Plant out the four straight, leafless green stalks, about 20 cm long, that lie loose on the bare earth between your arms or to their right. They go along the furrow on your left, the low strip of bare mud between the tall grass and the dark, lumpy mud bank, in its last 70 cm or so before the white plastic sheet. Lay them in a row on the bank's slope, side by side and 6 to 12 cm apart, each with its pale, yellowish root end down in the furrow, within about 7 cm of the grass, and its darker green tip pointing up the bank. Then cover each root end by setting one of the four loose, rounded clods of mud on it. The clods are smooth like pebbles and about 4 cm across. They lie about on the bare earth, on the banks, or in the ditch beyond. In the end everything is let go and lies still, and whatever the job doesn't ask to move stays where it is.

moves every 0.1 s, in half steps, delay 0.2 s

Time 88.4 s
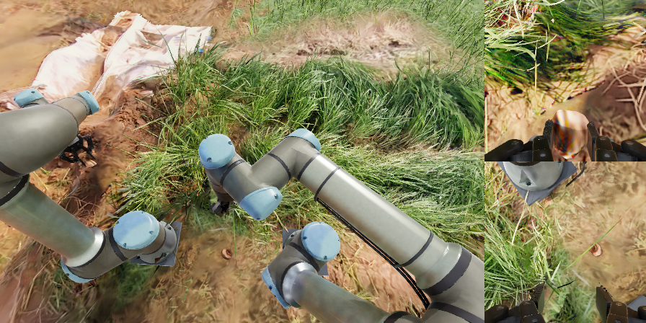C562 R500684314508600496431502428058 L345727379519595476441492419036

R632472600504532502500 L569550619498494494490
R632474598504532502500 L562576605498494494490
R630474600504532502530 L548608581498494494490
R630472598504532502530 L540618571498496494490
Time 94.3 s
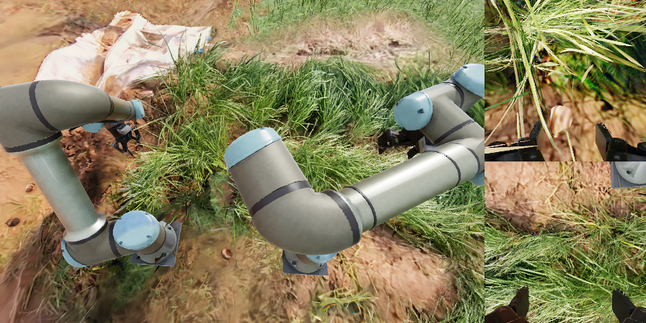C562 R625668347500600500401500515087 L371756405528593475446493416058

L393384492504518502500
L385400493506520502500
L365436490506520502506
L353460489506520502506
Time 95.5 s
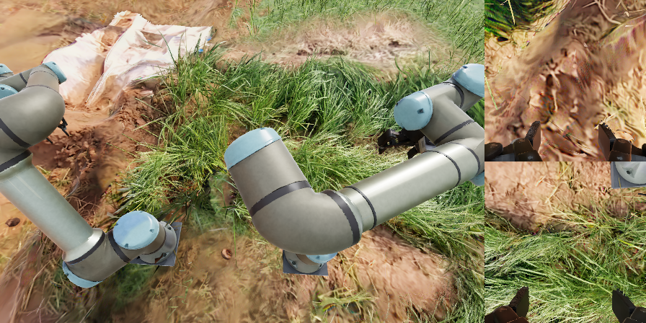C562 R625668347500600500401500515087 L294727400516596475420498440063

L367506488502514502500
L393504490500510500500
L439504495
L466504497
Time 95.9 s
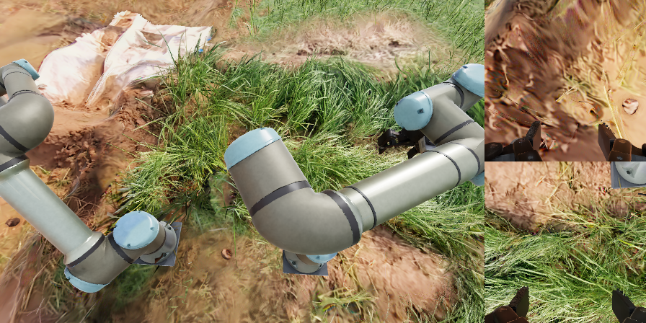C562 R625668347500600500401500515087 L269727398513596476415498448063

L492506499
L496504498
hold
hold
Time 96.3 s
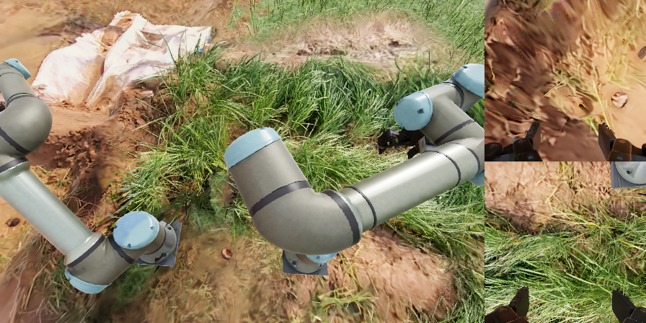C562 R625668347500600500401500515087 L265727398513596475414498449063

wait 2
L496506496
L491510493
L476530478
L461546467
L442568450
L433580441
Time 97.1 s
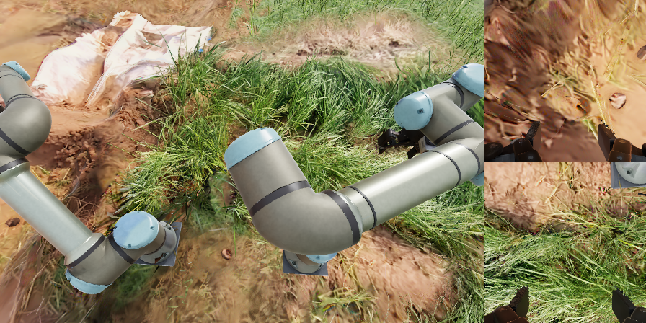C562 R625668347500600500401500515087 L261731394513596475414498449063

L427588435
L427588433
L427586435
L429584437
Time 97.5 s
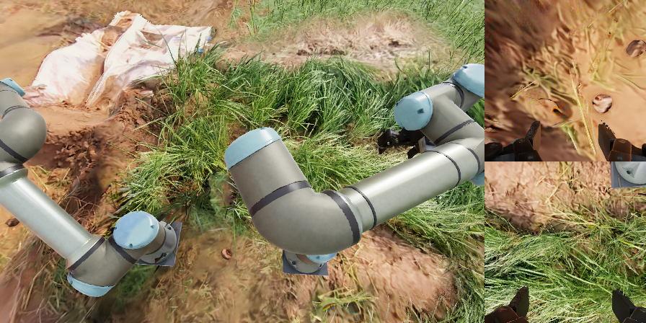C562 R625668347500600500401500515087 L249746384513596475414498449063

L442568450
L457554461
L476528478
L487516489
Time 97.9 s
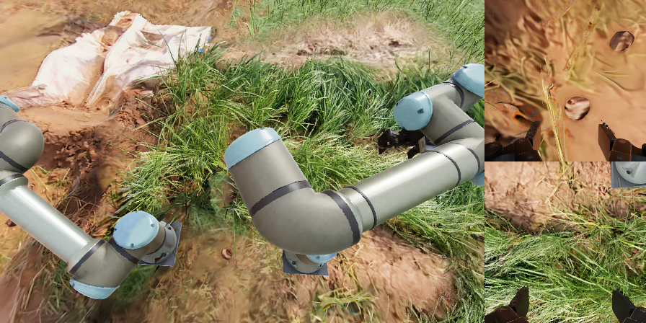C562 R625668347500600500401500515087 L238758374513596475414498449063

L496504498
hold
hold
hold
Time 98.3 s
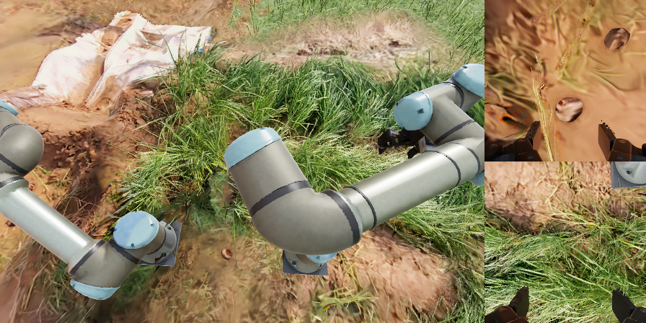C562 R625668347500600500401500515087 L237760373513596475414498449063

L502504498
L502508496
L503526492
L505538488
L509560481
L510570479
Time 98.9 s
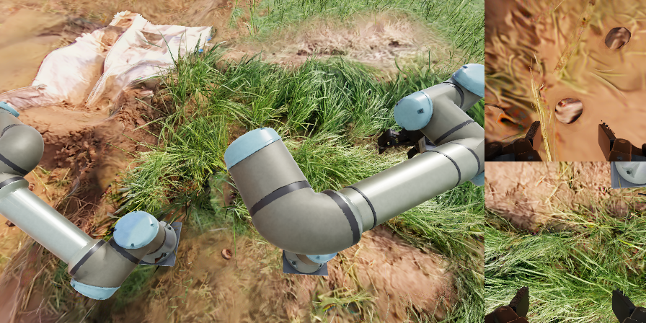C562 R625668347500600500401500515087 L237764372513596475414498449063

L508572479
L509564481
L507548487
L505536492
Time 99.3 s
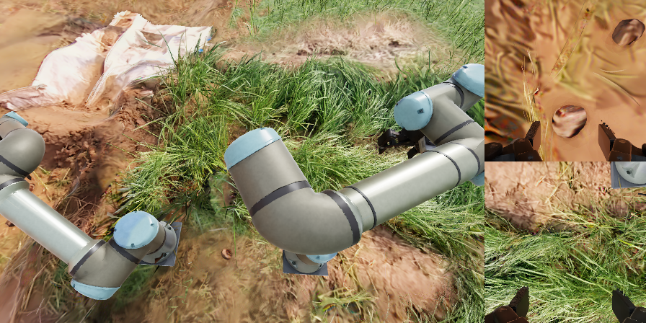C562 R625668347500600500401500515087 L238776368513596475414498449063

L504524496
L502518496
L502514498
L502512498
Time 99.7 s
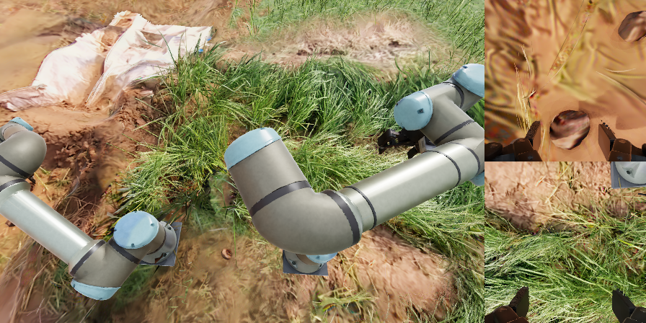C562 R625668347500600500401500515087 L239781367513596475414498449063

L500510498
L502508498
L502508498
L500504500
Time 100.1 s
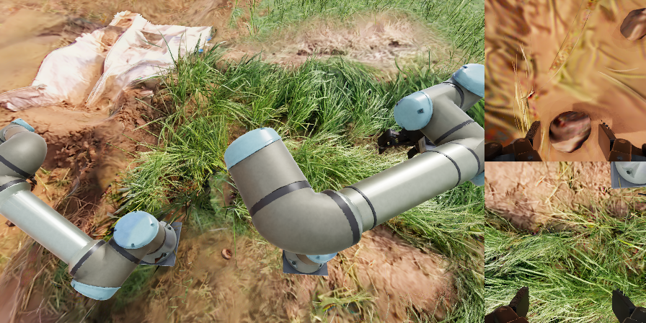C562 R625668347500600500401500515087 L239782367513596475414498449063

L500502500500502500460
L500502500500502500460
L500502500500500500460
L500502502500500500460
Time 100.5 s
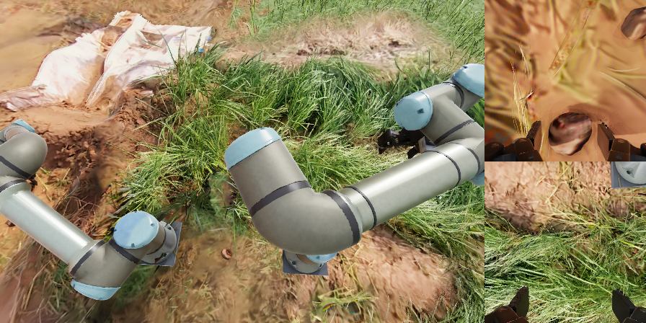C562 R625668347500600500401500515087 L239783366513596475414498449046

L502502502500500500462
L502500502502500500462
L502500502500500500462
hold
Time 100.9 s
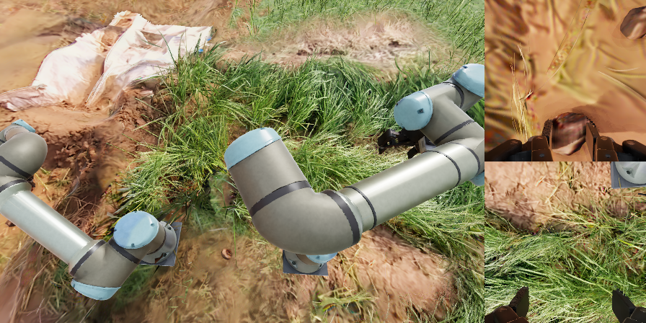C562 R625668347500600500401500515087 L239783366512596475414498449038

hold
hold
hold
hold
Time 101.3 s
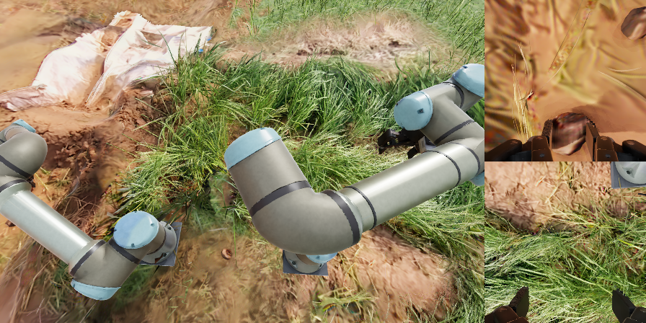C562 R625668347500600500401500515087 L239783367513596475414498449038

L498498500
L498496500
L496482502
L496466502
L497432508
L497406512
L518382521
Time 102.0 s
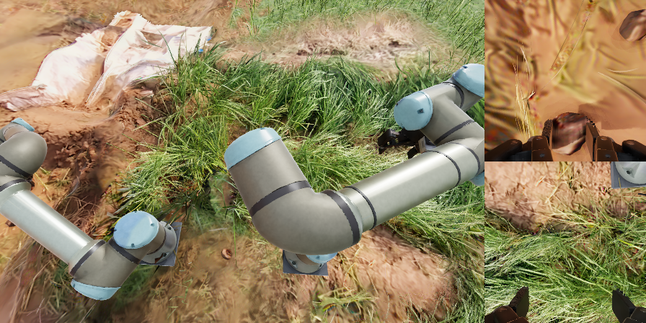C562 R625668347500600500401500515087 L239779367513596475414498449038

L534374525500498500490
L563364535500494500490
L575364538500490500490
L591364541500486500490
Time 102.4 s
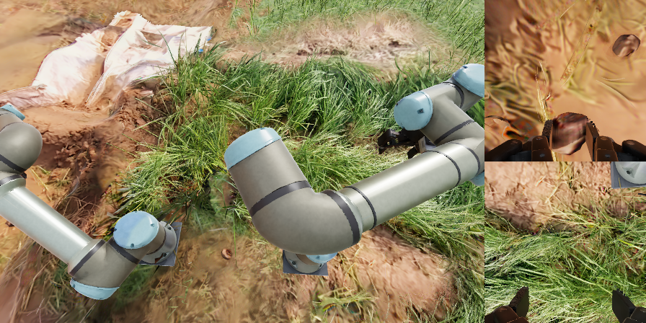C562 R625668347500600500401500515087 L244758371513596474414498448037

L593368539498486500490
L604388544498484500490
L612406549498484500490
L629442556498484498490
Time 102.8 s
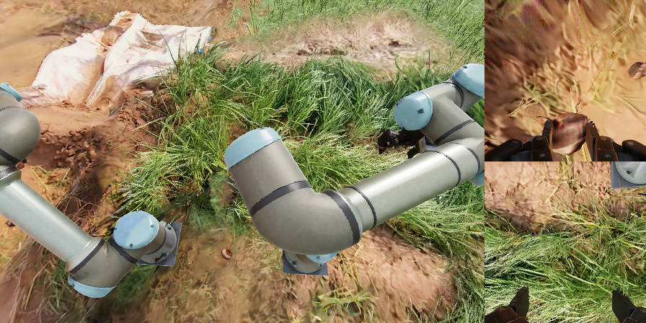C562 R625668347500600500401500515087 L261735379516595475419498441037

L639464561498484498490
L649488565498486498490
L650492567498484500490
L652496566498486500490
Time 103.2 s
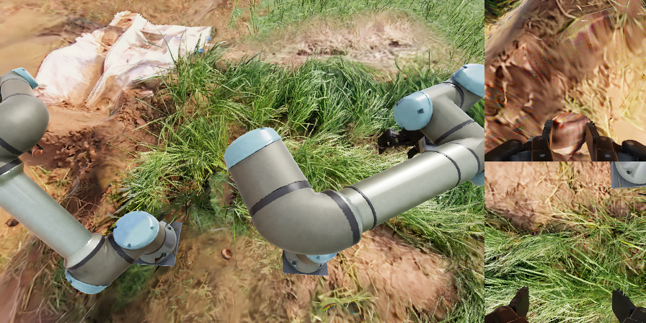C562 R625668347500600500401500515087 L286728390519595475426497433037

L652494566498484500490
L652496566498484498490
L652494566498484498490
L651498564498484498490
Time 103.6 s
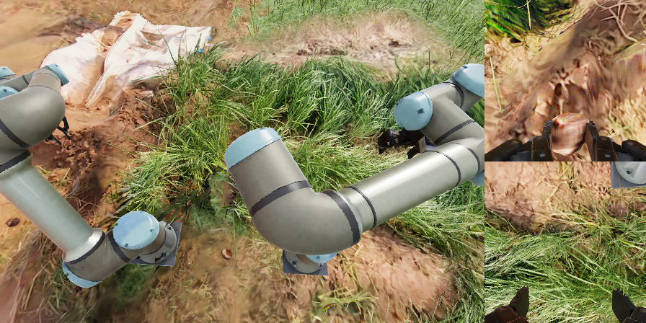C562 R625668347500600500401500515087 L313727402522594475432496427037

L651500564498486500490
L643522563498484500490
L635540560498486498490
L625572555496484498490
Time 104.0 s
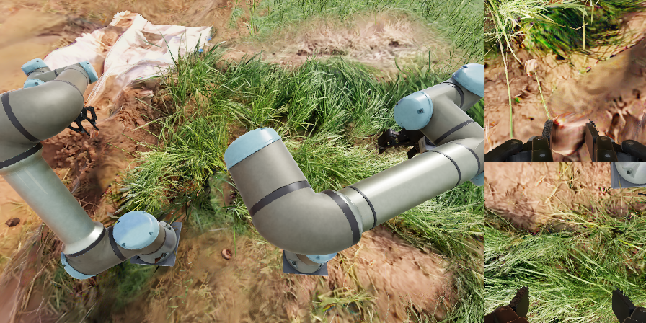C562 R625668347500600500401500515087 L340728414525594476439495421037

L618592549496486498490
L608604544496486500490
L600602542498488498490
L577582532498492498490
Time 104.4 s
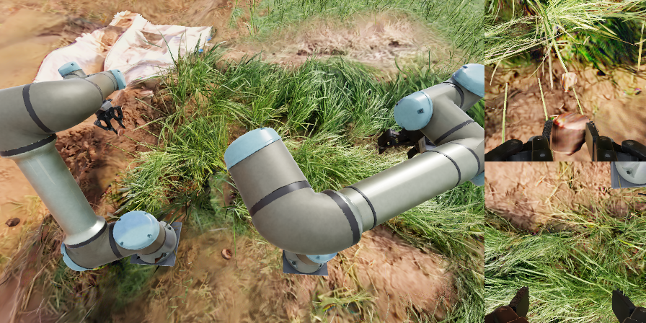C562 R625668347500600500401500515087 L362743423528593476447494415037

L558562524
L529532510
L514516505
hold
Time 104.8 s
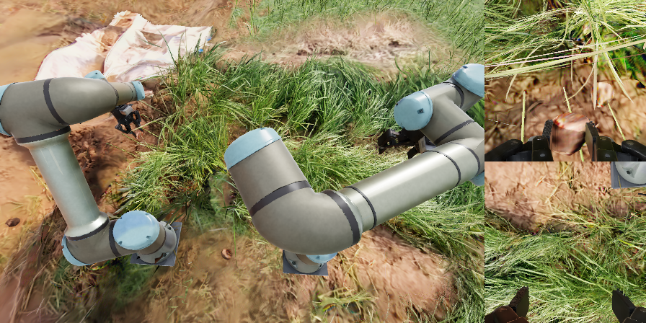C562 R625668347500600500401500515087 L374755428529593476450494414037

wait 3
L504504496
L508506495
L523520484
L534530477
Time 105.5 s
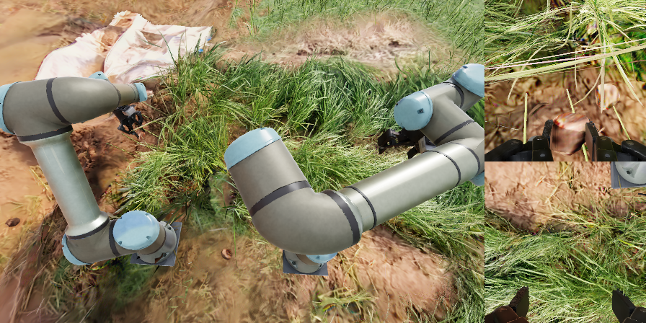C562 R625668347500600500401500515087 L374756428529593476450494414037

L551546464
L557548463
L554548466
L542544475
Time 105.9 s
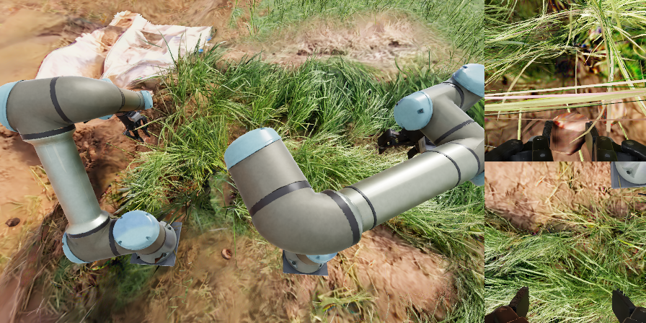C562 R625668347500600500401500515087 L382764422529593476450494414037

L525538484
L513532491
L504522496
L504516498
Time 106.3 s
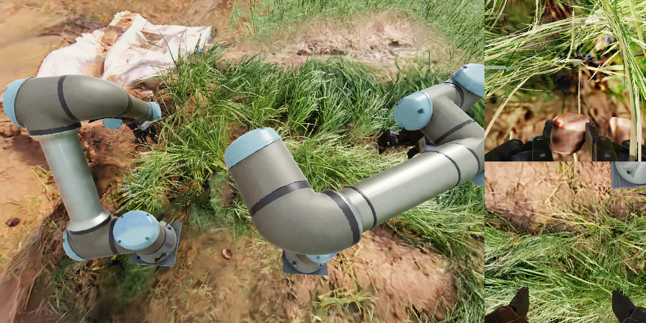C562 R625668347500600500401500515087 L388771419529593477450494414037

L502512498
L502510498
L502508498
L502506498
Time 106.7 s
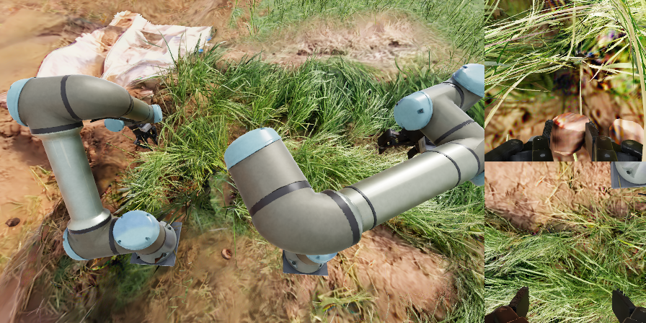C562 R625668347500600500401500515087 L388773419529593477450494414037

L502504500500498500521
L500502500500498500521
L500500500500500500521
L500500498498500500515
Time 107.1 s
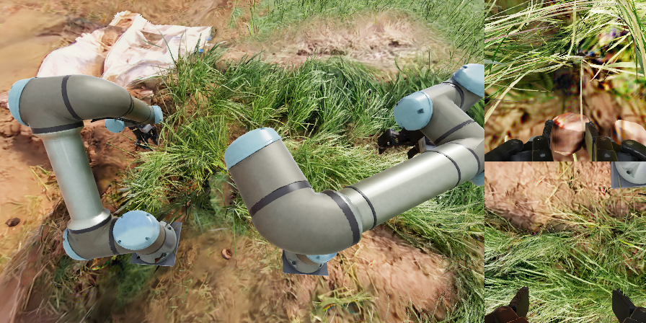C562 R625668347500600500401500515087 L388774419529593477450494413040

hold
hold
hold
hold
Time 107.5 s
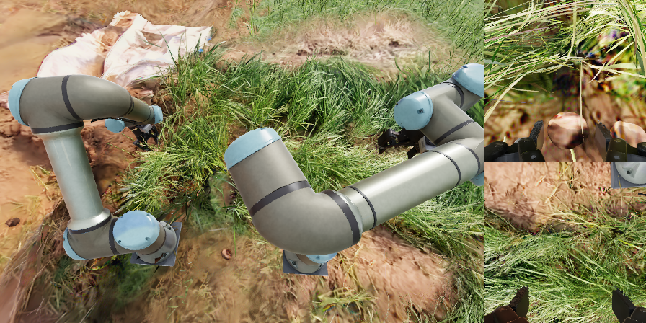C562 R625668347500600500401500515087 L389774418529592476451493413057

L498498502
L498496502
L492480507
L489466509
L475434514
L467416513
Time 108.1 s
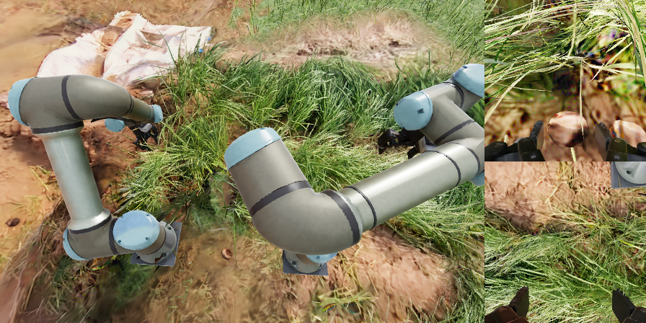C562 R625668347500600500401500515087 L388772419529592476450493413057

L446396500
L432392483
L411386459502502500500
L402386447504502502500
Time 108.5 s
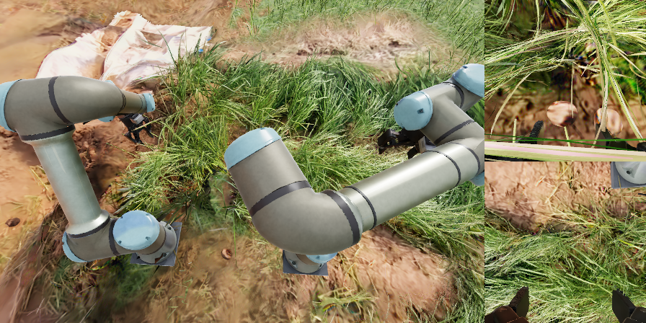C562 R625668347500600500401500515087 L380756419529592476450493413057

L393390436
L391394434504502502500
L384414429
L380430425504502502500
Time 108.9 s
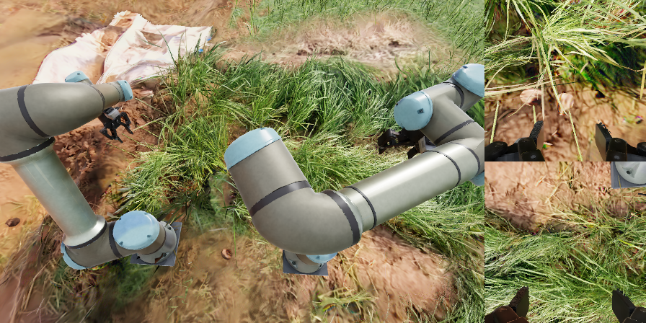C562 R625668347500600500401500515087 L361736409528593477449494414057

L369462420504502502500
L363476416
L359494413504502500500
L361498411502502500500
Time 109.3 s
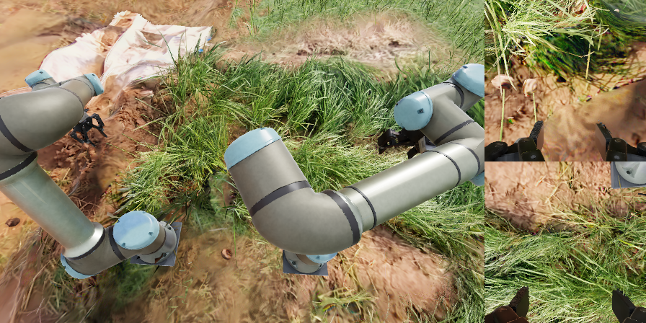C562 R625668347500600500401500515087 L338727395527594479448496415057

L361502411502504502500
L359500411
L359500411504502502500
L359500409
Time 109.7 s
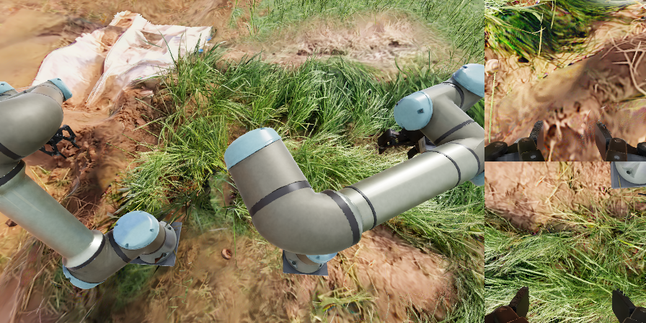C562 R625668347500600500401500515087 L313727379526594479446497416057

L359500411504502500500
L359500411502502500500
L359502411502504502506
L363506410502502502506
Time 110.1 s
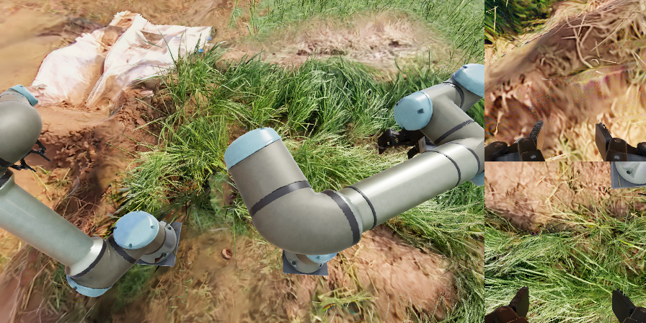C562 R625668347500600500401500515087 L287727363526595481445499416057

L369526414502504502506
L375542419
L388576426502502500500
L394596432504502500500
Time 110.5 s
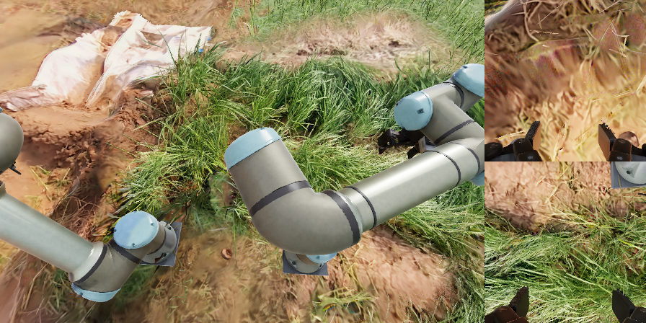C562 R625668347500600500401500515087 L264730348524595482443499418063

L403618437
L405622439504502502500
L411618443
L418610446502502502500
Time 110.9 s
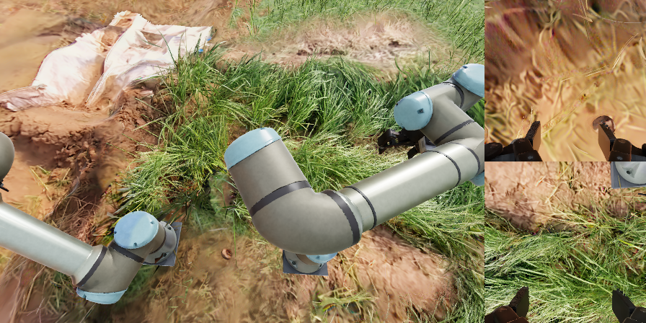C562 R625668347500600500401500515087 L245749337524596484443501418063

L439582459
L457562469
L481530485
L489516493
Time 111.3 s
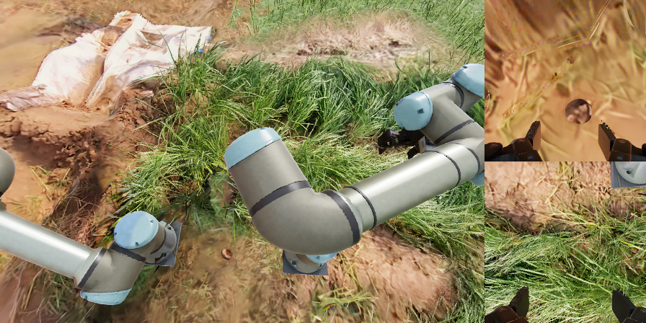C562 R625668347500600500401500515087 L233765329523596485442501419063

hold
hold
hold
hold
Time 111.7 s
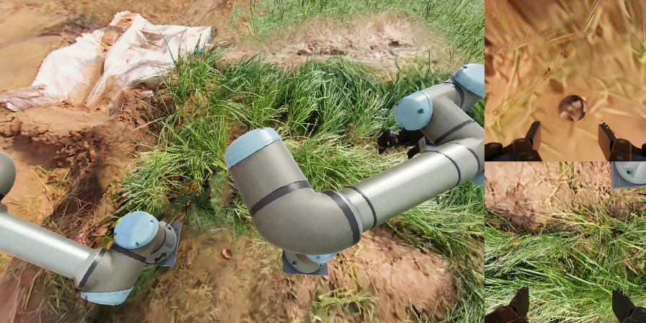C562 R625668347500600500401500515087 L232767328523596485442501419063

L502504496
L502508496498500500500
L507524489494502506500
L511538487491502509500
L519554483489502513500
L515554483489502515500
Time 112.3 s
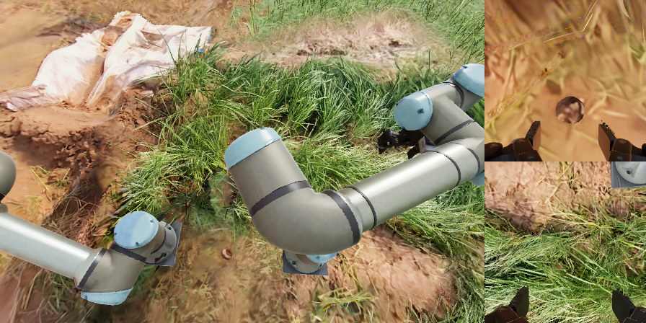C562 R625668347500600500401500515087 L233771326520596482441497419063

L515552485491502513500
L509540491493502509500
L504526496
L506524496
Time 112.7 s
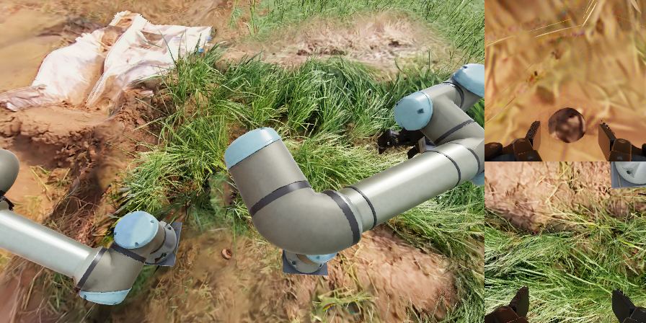C562 R625668347500600500401500515087 L235780324513596476441488420063

L502514498
L502512500
L502510500
L500510498
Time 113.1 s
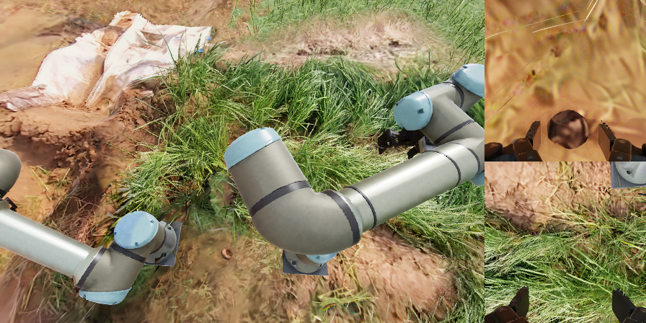C562 R625668347500600500401500515087 L236783323512596475441487421063

L500508498
L500508498
L500504500500500500460
L500504500500500500460
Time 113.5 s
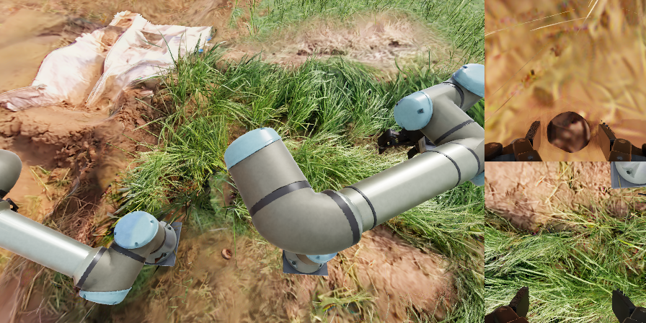C562 R625668347500600500401500515087 L236785323513596475441487421063

L500502500500500500460
L500500500500500500460
L500500500500500500463
L500500500500500500463
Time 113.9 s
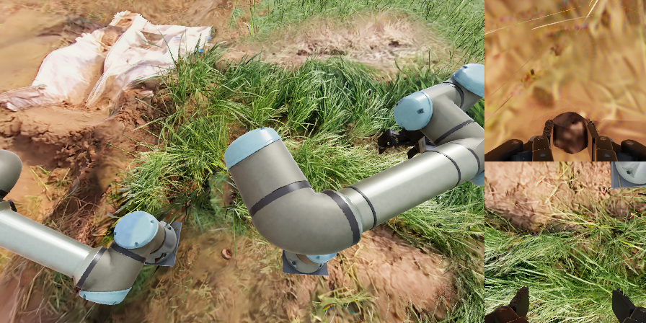C562 R625668347500600500401500515087 L236785323513596475441487421036

L500498500500500500463
L500496500
L498480502
L496464504
L497430512
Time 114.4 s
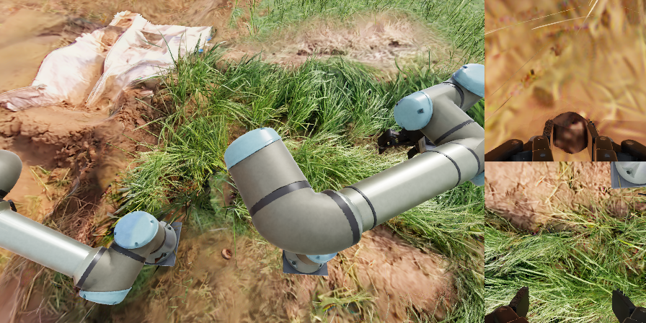C562 R625668347500600500401500515087 L236785323513596475441487421036

L497410518
L517386533
L535382543
L561374559
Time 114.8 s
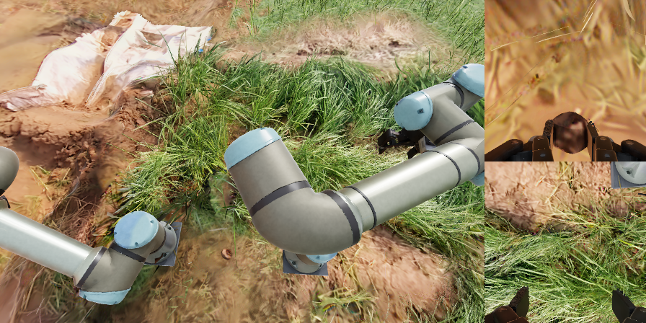C562 R625668347500600500401500515087 L236771325513596475441487421036

L574374569500500498490
L586374574
L588374575500500496490
L592384577
